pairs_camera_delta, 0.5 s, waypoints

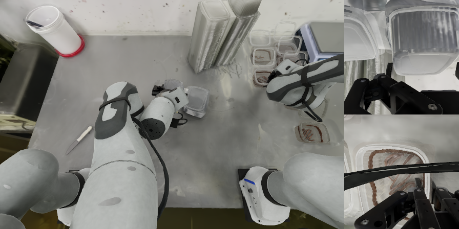R 525 -165 791, 2 -6 100, -2 100 6, 11. L 1 -122 669, 16 -48 86, -96 -27 3, 87. Camera 717, 0 -35 -94

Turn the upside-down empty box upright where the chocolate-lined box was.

R: position x=-1 y=+1 z=-1 rotation rx=+0.0 ry=-0.2 rz=+0.1 grip=+24 | L: position x=+0 y=+3 z=+10 grip=+1
